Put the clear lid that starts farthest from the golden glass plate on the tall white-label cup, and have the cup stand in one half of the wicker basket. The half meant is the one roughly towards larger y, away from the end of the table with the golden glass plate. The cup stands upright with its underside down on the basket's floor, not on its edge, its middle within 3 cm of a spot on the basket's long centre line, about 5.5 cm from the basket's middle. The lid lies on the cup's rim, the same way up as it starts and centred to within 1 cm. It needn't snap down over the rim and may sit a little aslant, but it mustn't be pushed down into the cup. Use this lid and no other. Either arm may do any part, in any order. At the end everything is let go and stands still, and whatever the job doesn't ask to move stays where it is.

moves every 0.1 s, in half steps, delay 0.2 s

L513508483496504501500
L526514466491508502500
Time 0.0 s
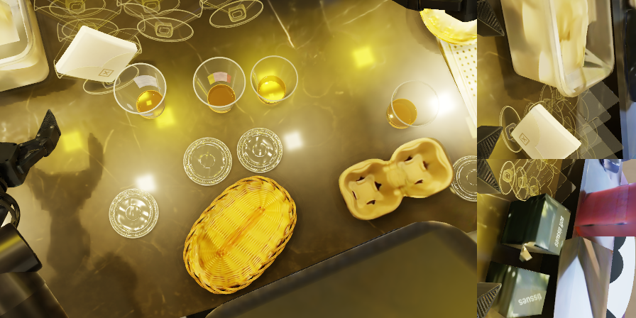C581 R565654353460558571586498551103e597648235 L403691301499559581600499502104e455653182

L547528439484514504500e476482433
L560534422480518505500e469474414
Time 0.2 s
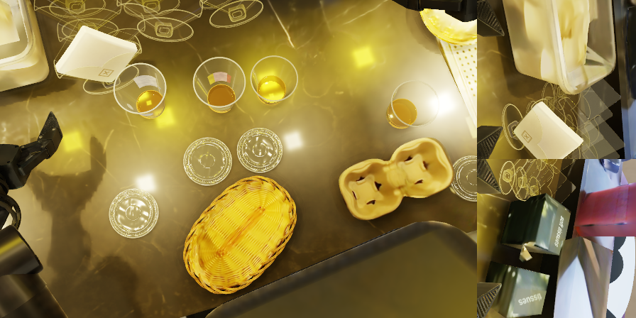C581 R565654353460558571586498551103e597648235 L404691300499559581600499502104e455653181

L568544403473522507500
L574546401473522507500
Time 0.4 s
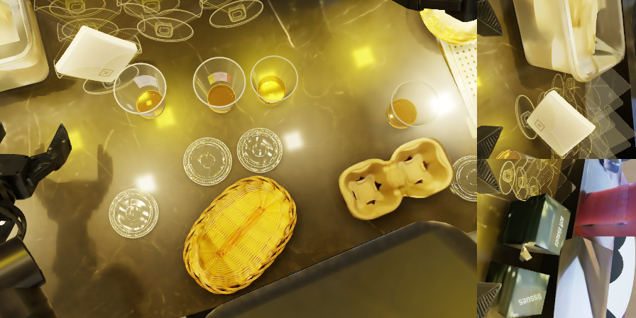C581 R565654353460558571586498551103e597648235 L410694293503564577600500496104e453651174

L577546399474524505500
L577546397474524503500
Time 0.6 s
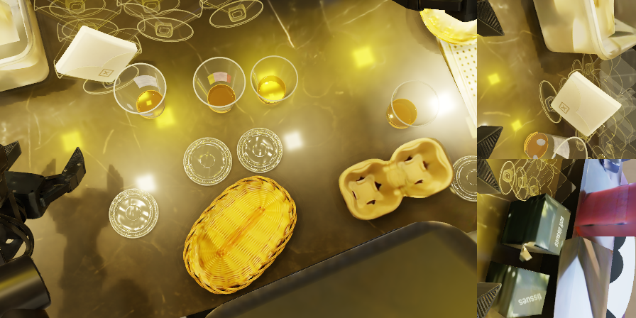C581 R565654353460558571586498551103e597648235 L417698284507571570599502488104e451648165

L573542400474522505500
L574542401474522505500e477458441
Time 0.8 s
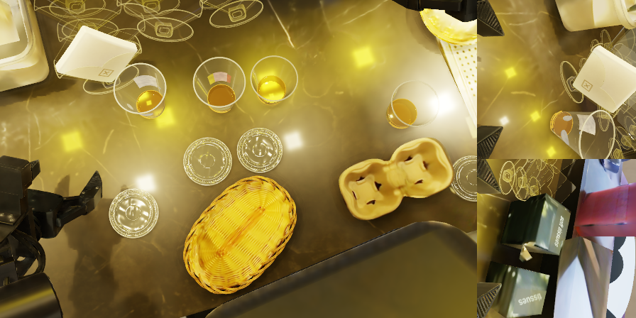C581 R565654353460558571586498551103e597648235 L424702274511577563598502480104e450645158

L566536415478520504500e478462452
L555532426482516503500
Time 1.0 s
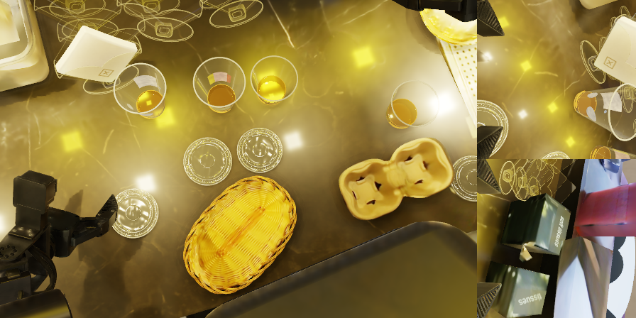C581 R565654353460558571586498551103e597648235 L432706265514583555596501473104e448641153

L540522447487512502500
L531516459489510501500
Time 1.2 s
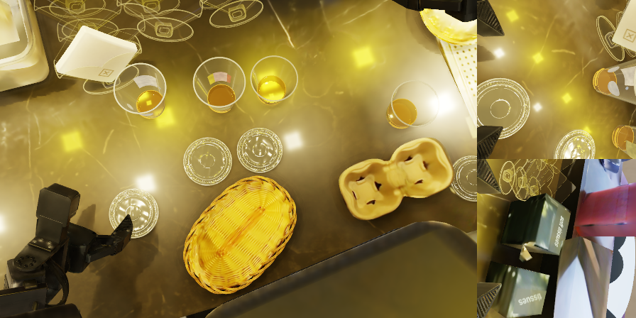C581 R565654353460558571586498551103e597648235 L438710257516586548594501467104e446638148

L514508479495506503500
L507504492
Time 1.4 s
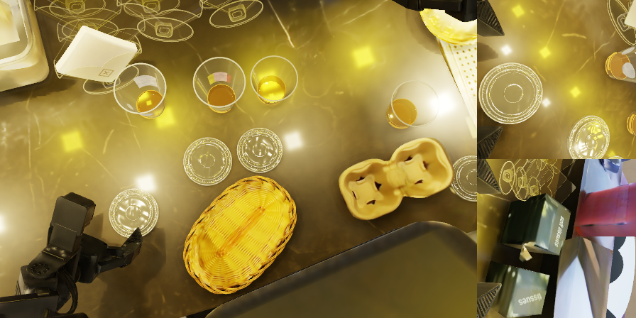C581 R565654353460558571586498551103e597648235 L441712252517589543593500463104e446636146

hold
hold
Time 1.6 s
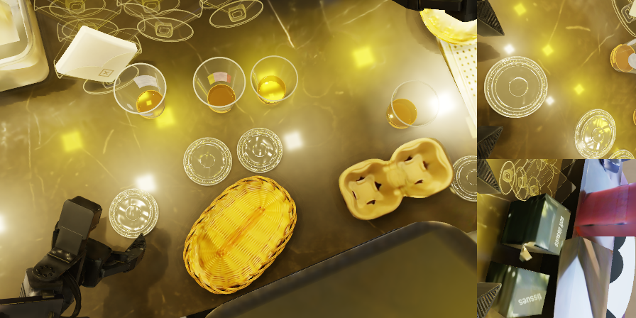C581 R565654353460558571586498551103e597648235 L443713250518589542592500462104e445635146

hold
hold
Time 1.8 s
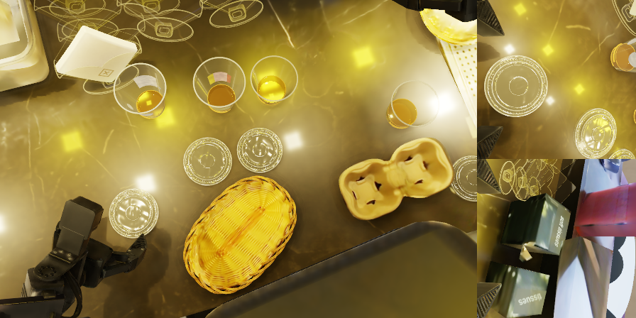C581 R565654353460558571586498551103e597648235 L443713250518589542592500462104e445635145

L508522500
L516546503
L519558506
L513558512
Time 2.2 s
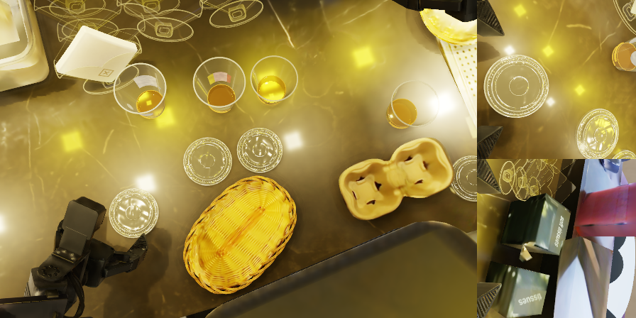C581 R565654353460558571586498551103e597648235 L443715250517589542592501461104e446635146

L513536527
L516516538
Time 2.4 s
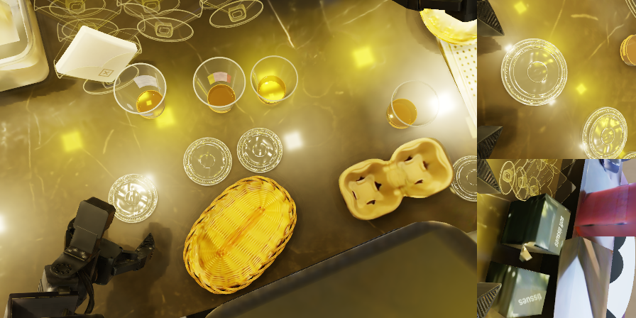C581 R565654353460558571586498551103e597648235 L445721251517589541592500461104e447637147

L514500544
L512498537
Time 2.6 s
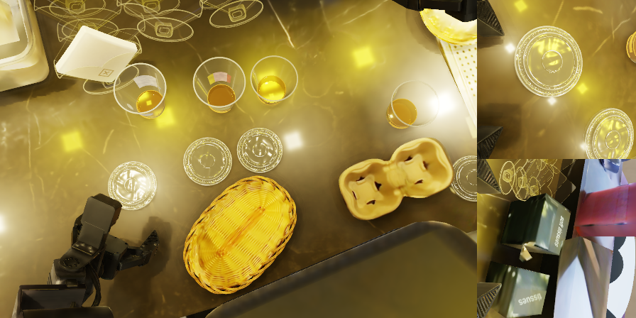C581 R565654353460558571586498551103e597648235 L446725253517590541592500461104e448639150

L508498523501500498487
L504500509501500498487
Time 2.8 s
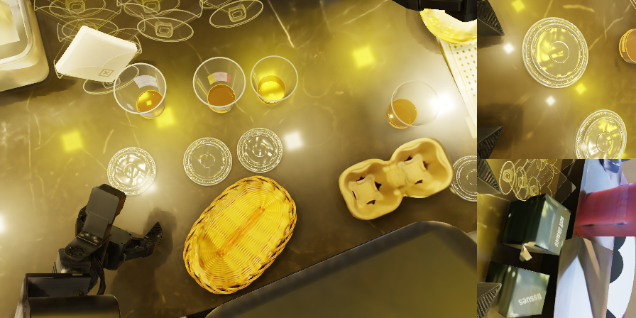C581 R565654353460558571586498551103e597648235 L448725256517590541592500461104e448641153

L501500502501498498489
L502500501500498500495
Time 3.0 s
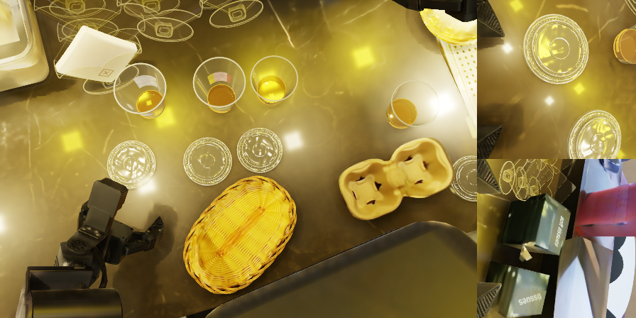C581 R565654353460558571586498551103e597648235 L448725258517589541592500461099e447642154

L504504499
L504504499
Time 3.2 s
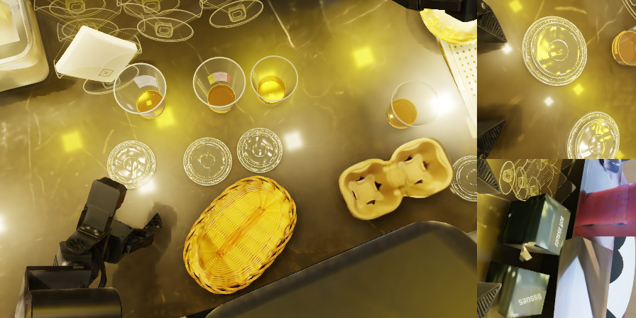C581 R565654353460558571586498551103e597648235 L448724259517589542592500462092e448642154

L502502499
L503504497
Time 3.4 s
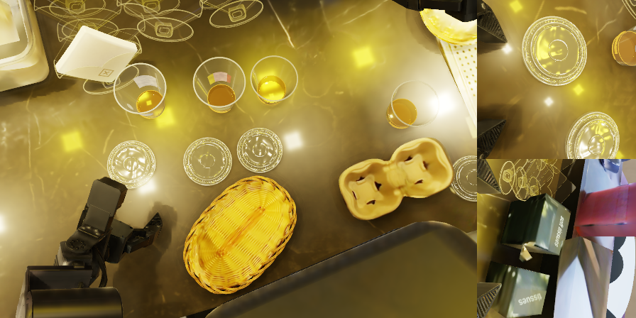C581 R565654353460558571586498551103e597648235 L448724259517589542592500462092e448642155

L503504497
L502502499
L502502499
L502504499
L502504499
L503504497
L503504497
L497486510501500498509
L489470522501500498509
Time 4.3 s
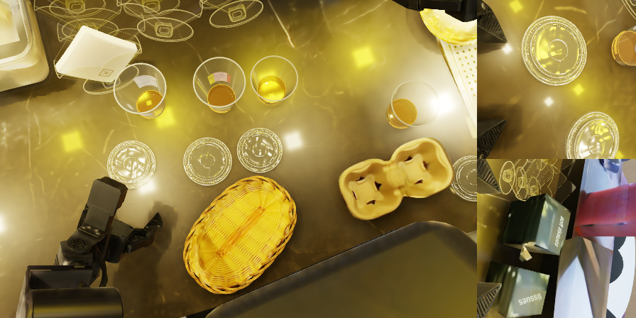C581 R565654353460558571586498551103e597648235 L448724259517589542592500462092e448642155

L478474546502506501510
L470486560501510502506
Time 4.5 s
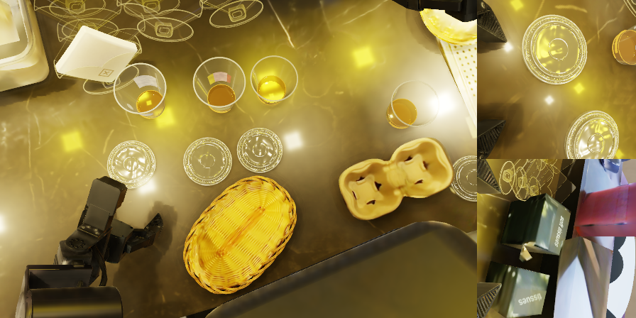C581 R565654353460558571586498551103e597648235 L448723259518590541592499462095e447642156

L471502564501510502500
L474508568502510501500
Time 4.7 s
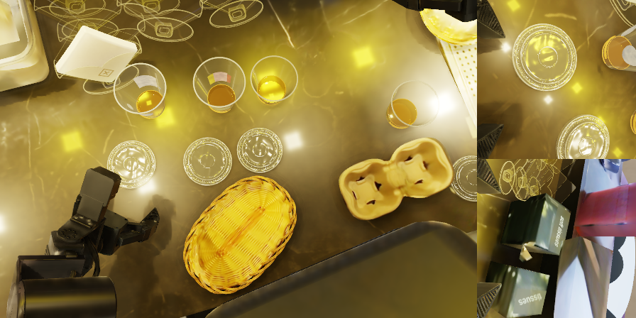C581 R565654353460558571586498551103e597648235 L446721263519589540591499459101e444643159

L491512560502508501500
L502512552
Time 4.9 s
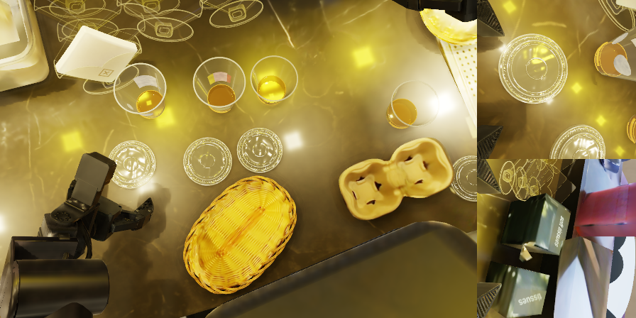C581 R565654353460558571586498551103e597648235 L444722269520590540590499456103e441645165

L514508544
L517502540
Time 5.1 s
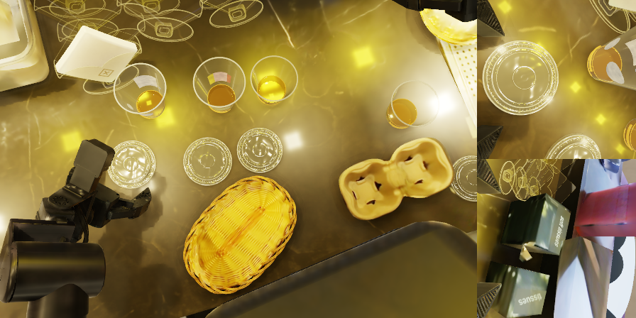C581 R565654353460558571586498551103e597648235 L443724274521590539589499454103e439646170

L517498536
L513498533
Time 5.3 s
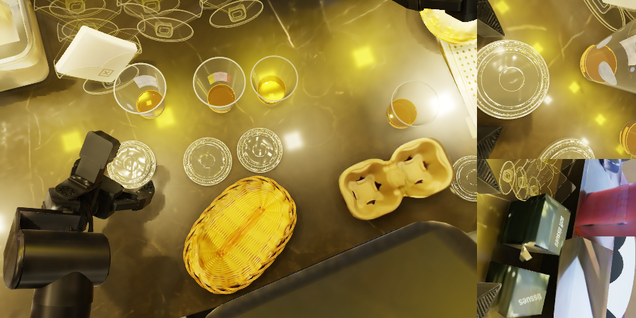C581 R565654353460558571586498551103e597648235 L445725278521590539589500454103e439647174

L507498521
L502498509
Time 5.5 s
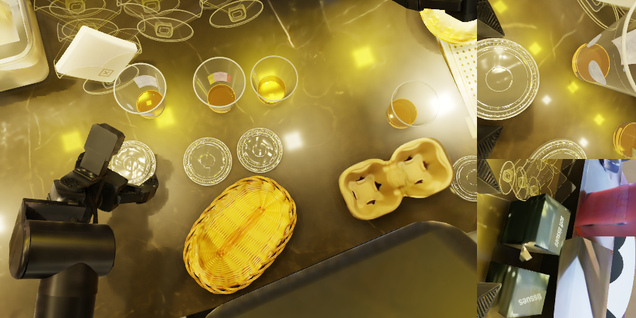C581 R565654353460558571586498551103e597648235 L446725281521590539589500454103e440648176

hold
hold
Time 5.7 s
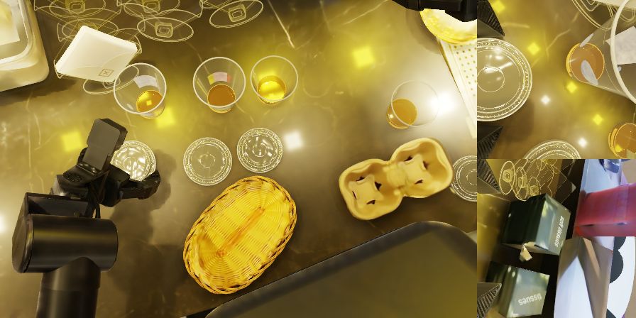C581 R565654353460558571586498551103e597648235 L447725282521589540589500454103e440648178

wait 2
L499498502500500500487
L499498502500500500487
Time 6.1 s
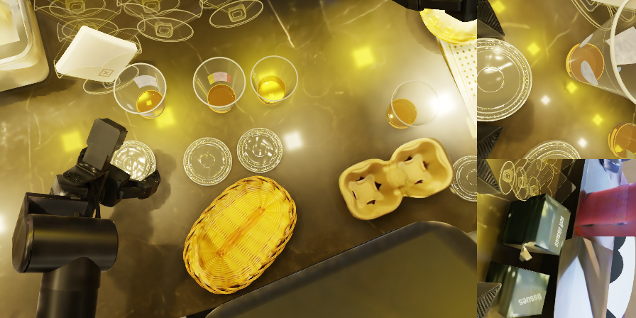C581 R565654353460558571586498551103e597648235 L447725282521589540589500454103e440648178

L499498502500500500490
L500500500500500500494
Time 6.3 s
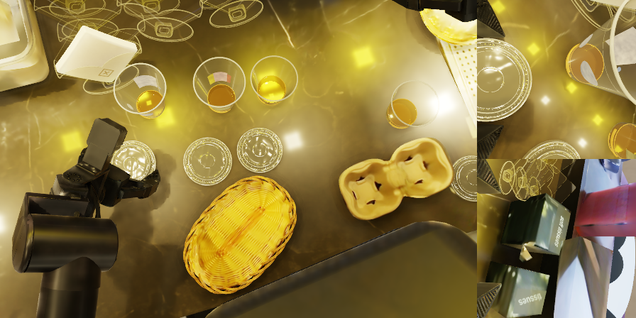C581 R565654353460558571586498551103e597648235 L447725282521589540589500454101e440648178

L500500500500500500494
L500500500500500500494
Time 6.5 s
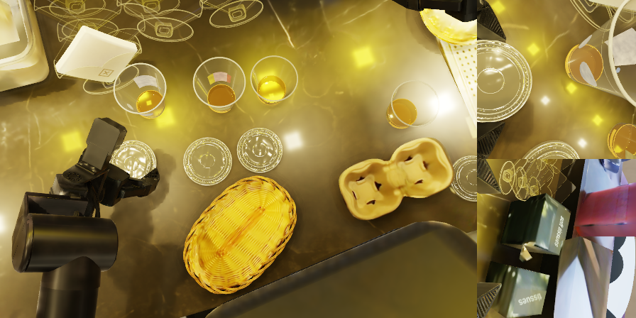C581 R565654353460558571586498551103e597648235 L447725283521589540589500454097e440648178

L500500500500500500504
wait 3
L499478498500502500500
L499458496
L494426498502508501500
L495408496500510500500
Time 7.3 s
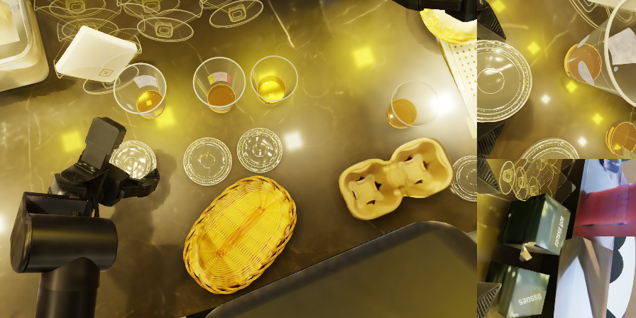C581 R565654353460558571586498551103e597648235 L447722282521589539588499453097e439648178

L492394506501512502500
L497390516503514503500
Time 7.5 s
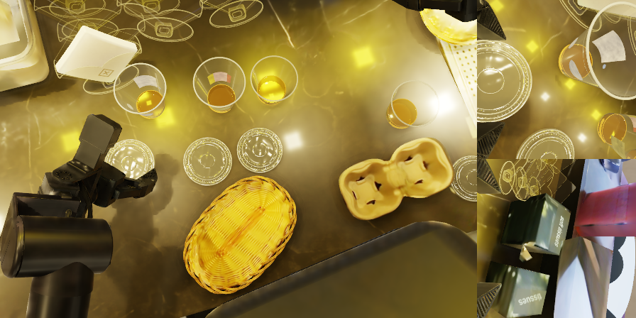C581 R565654353460558571586498551103e597648235 L447717281523589539588498452097e437647177

L501402534503514503500
L505414549503516503500
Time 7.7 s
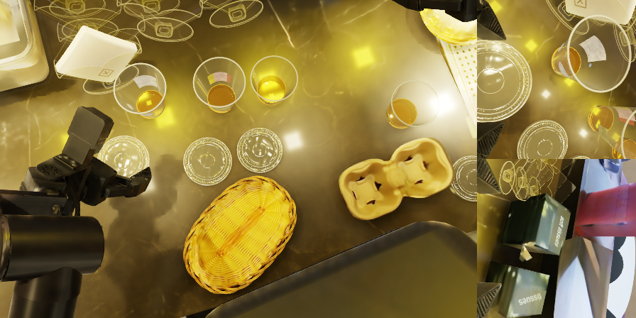C581 R565654353460558571586498551103e597648235 L447707281525590537586498449097e432645179

L514440573504516501500
L521462593504516501500
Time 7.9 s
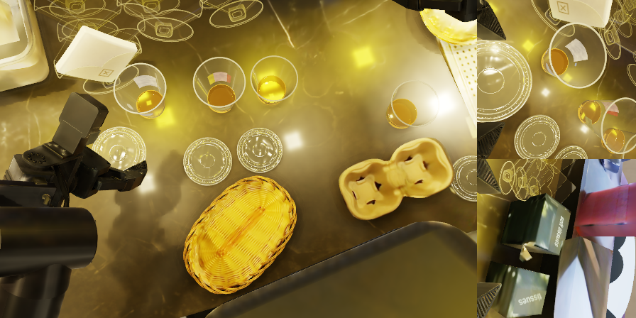C581 R565654353460558571586498551103e597648235 L448695284527590535582498443097e425642185

L526486591502514501500
L527496587504512501500
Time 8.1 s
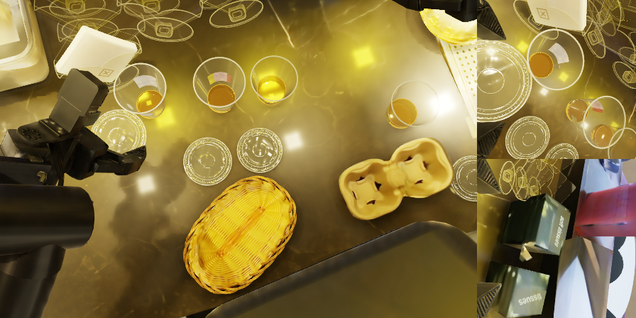C581 R565654353460558571586498551103e597648235 L449691289528589535580499440097e422641191

L522502562502508501500
L518502545500506500500
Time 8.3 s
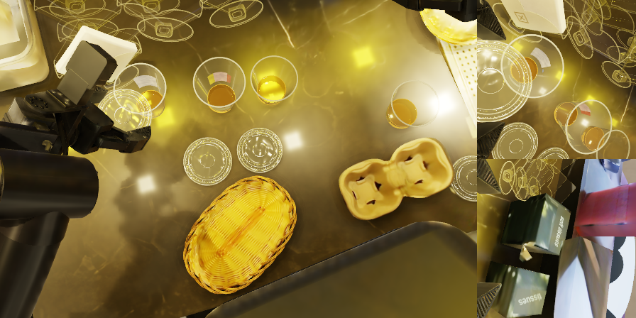C581 R565654353460558571586498551103e597648235 L452690300529589534576499435097e422640202

L510500524e515504521
L505498510e511506505
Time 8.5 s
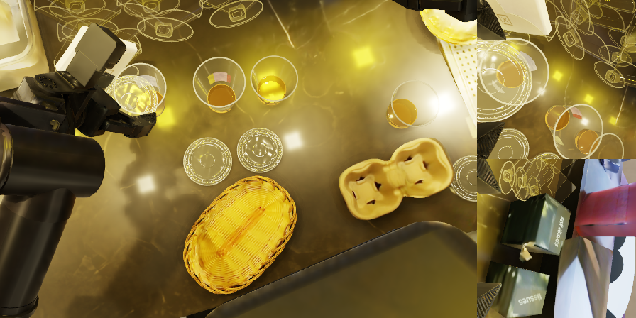C581 R565654353460558571586498551103e597648235 L454691306530589533575500433097e424640207

hold
hold
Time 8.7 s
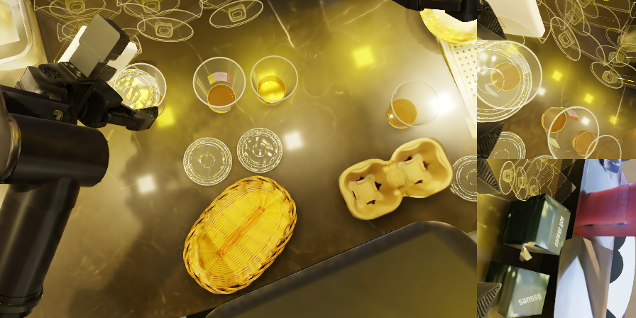C581 R565654353460558571586498551103e597648235 L454691308530590533574500432097e425640210

hold
hold
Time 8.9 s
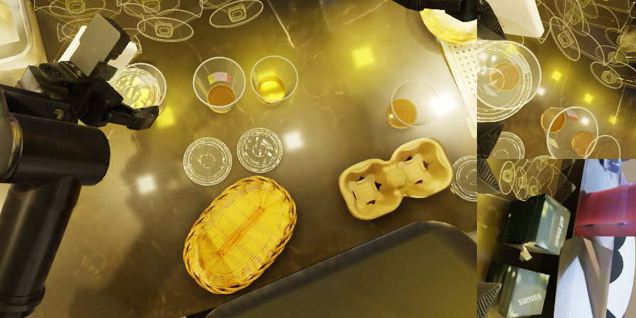C581 R565654353460558571586498551103e597648235 L454691308530589533574500433097e425640210

L503502505
L505504510
L505504512
L505504512
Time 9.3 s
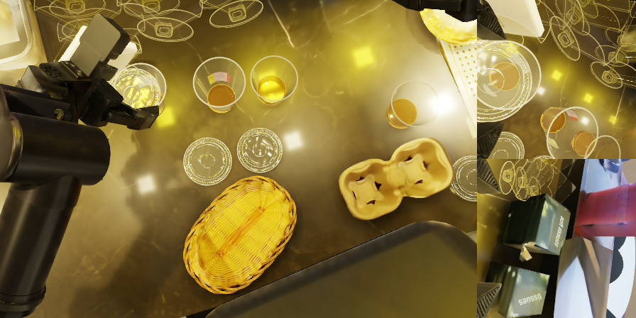C581 R565654353460558571586498551103e597648235 L455691308530589533574500433097e425640210

L504504514
L506504514
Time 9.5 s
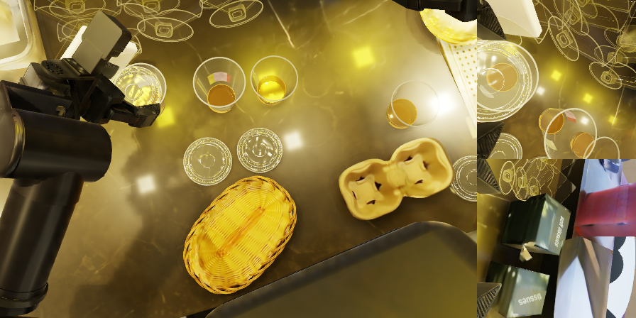C581 R565654353460558571586498551103e597648235 L455691309531589533574499433097e426640211

L507504512
L507506512
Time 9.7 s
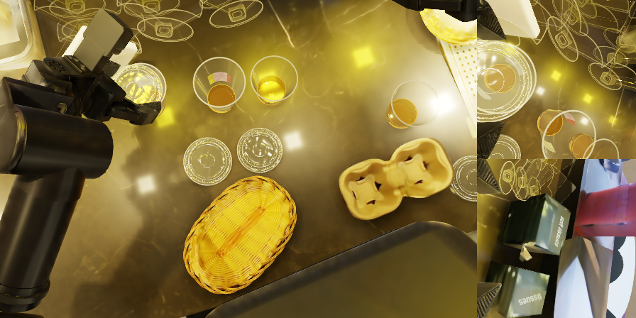C581 R565654353460558571586498551103e597648235 L455692311530589533574499433097e427640212

L505506512
L502508507
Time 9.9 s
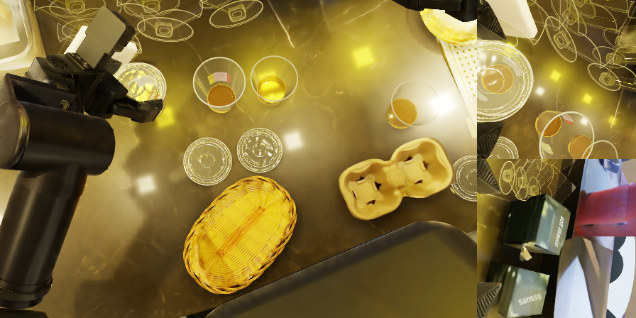C581 R565654353460558571586498551103e597648235 L456693311530589533574499433097e427641213

L501512502
L502512501
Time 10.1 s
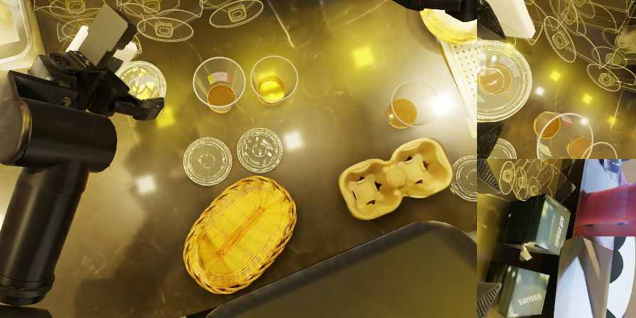C581 R565654353460558571586498551103e597648235 L456694313531589533574500433097e428641214

L502512499
L500510500
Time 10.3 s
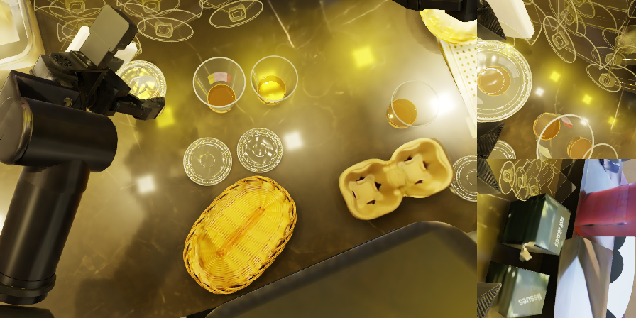C581 R565654353460558571586498551103e597648235 L456695313530589533574500432097e428641214

L500510500
L500512500
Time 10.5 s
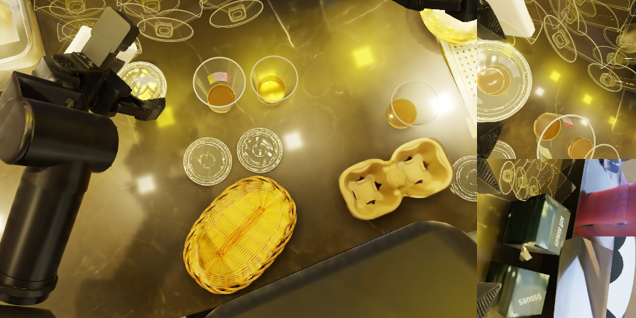C581 R565654353460558571586498551103e597648235 L456696313530589533574500432097e429641213

L501510498
L500508494
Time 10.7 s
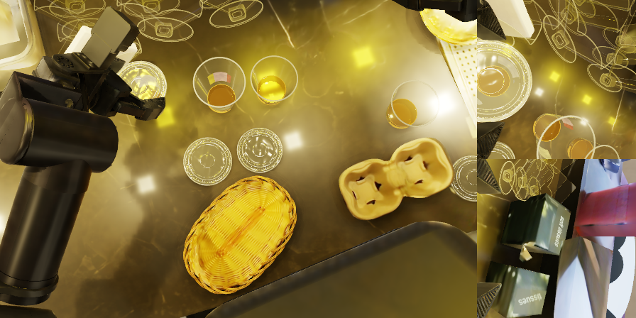C581 R565654353460558571586498551103e597648235 L456696313531589533574500432097e429641213

L500508494e508506494
L500508494
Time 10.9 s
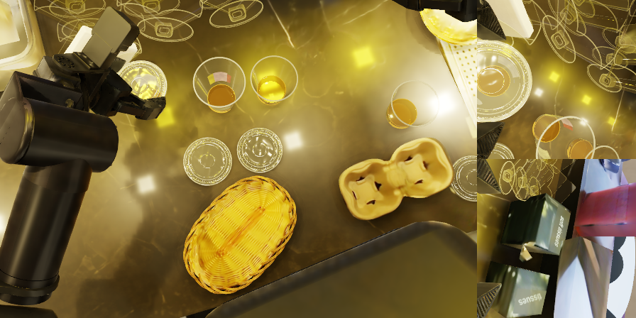C581 R565654353460558571586498551103e597648235 L456696314531589534574500432097e429642213

L501508496
L499506496
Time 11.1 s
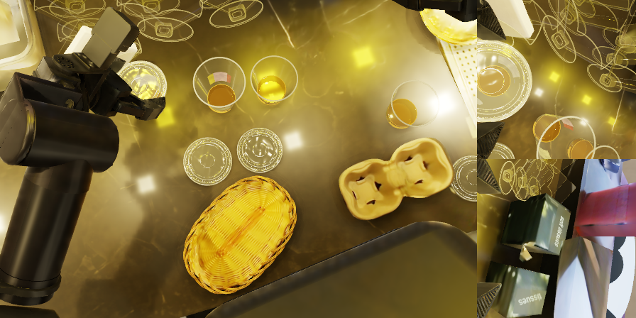C581 R565654353460558571586498551103e597648235 L456696314531589534574500432097e430642213

L499506496
hold
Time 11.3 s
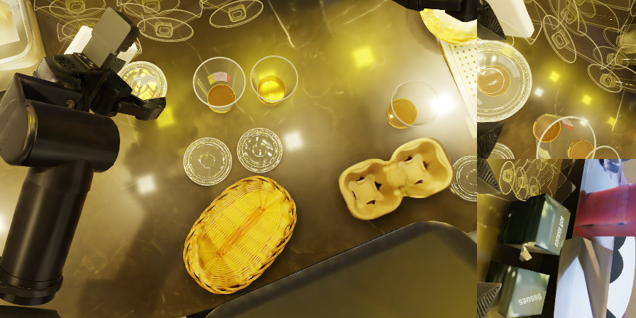C581 R565654353460558571586498551103e597648235 L456697314531589533574500432097e430642213

hold
hold
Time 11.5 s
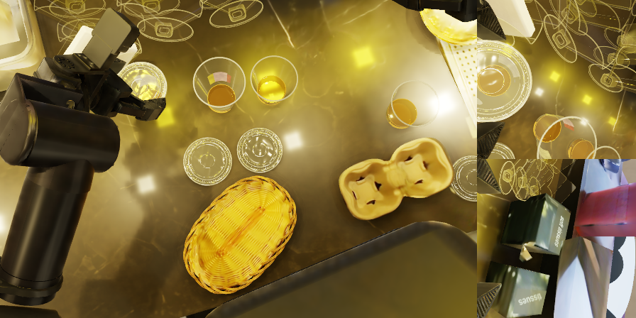C581 R565654353460558571586498551103e597648235 L456697313531589533574500432097e430642213

L501502498500500500514
L501502498500500500508
L501500498500500500506
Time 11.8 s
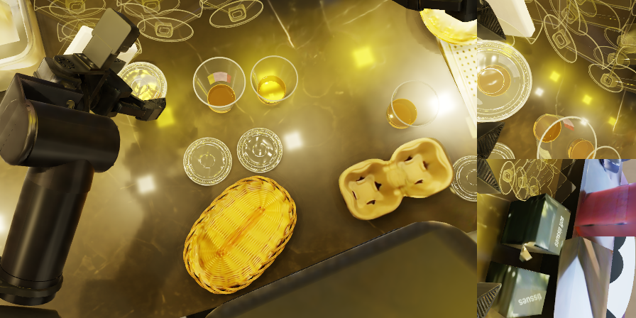C581 R565654353460558571586498551103e597648235 L456697313531589533574500432097e430642213

L499496502
L490496493508494494500
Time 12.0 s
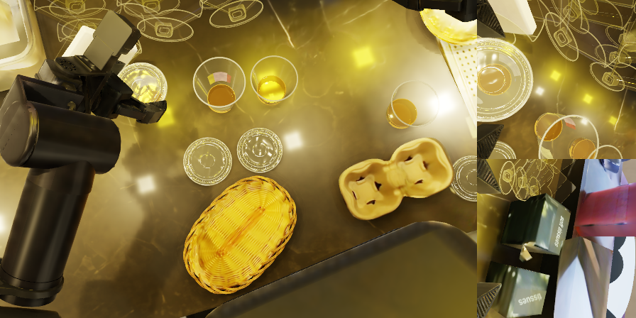C581 R565654353460558571586498551103e597648235 L457698313531589533574499432102e430642213

L480498482516488488500
L477512471521480483500
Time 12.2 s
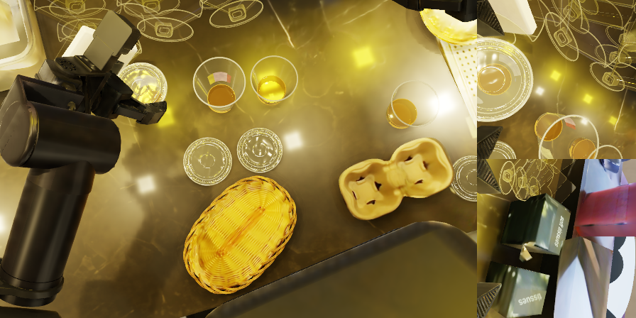C581 R565654353460558571586498551103e597648235 L457698313531589533574499433104e430642213

L480522467525476480500
L497532480526474476500
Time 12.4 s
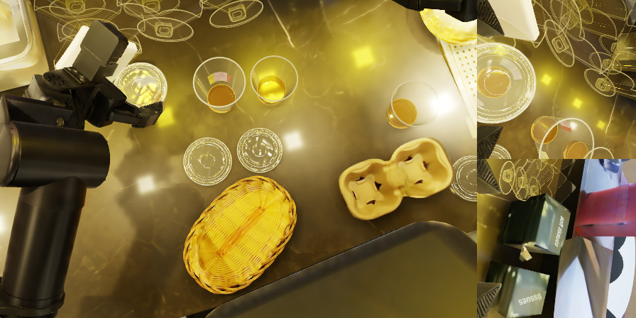C581 R565654353460558571586498551103e597648235 L454696312533584543577502437104e432645204

L506540495527472479500
L514542502525474480500
